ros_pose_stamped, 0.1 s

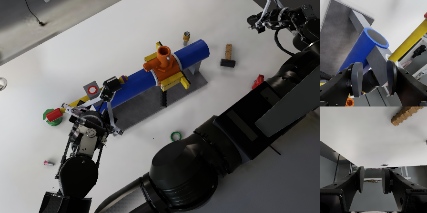R 313 -470 156, 76 -11 -64, 15 99 1, 35. L 289 223 240, 59 -21 -78, 75 50 44, 35. Camera -6 206 852, 30 -21 -93, -58 -82 0
right_pose: {position: {x: 0.3135, y: -0.4701, z: 0.1565}, orientation: {x: 0.070, y: 0.902, z: -0.029, w: 0.425}}
right_gripper: {position: 0.0349}
left_pose: {position: {x: 0.2890, y: 0.2230, z: 0.2395}, orientation: {x: 0.494, y: 0.803, z: 0.070, w: 0.326}}
left_gripper: {position: 0.0353}

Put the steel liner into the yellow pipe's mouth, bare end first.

right_pose: {position: {x: 0.3135, y: -0.4700, z: 0.1565}, orientation: {x: 0.070, y: 0.902, z: -0.029, w: 0.425}}
right_gripper: {position: 0.0348}
left_pose: {position: {x: 0.2847, y: 0.2217, z: 0.2325}, orientation: {x: 0.497, y: 0.805, z: 0.062, w: 0.317}}
left_gripper: {position: 0.0366}
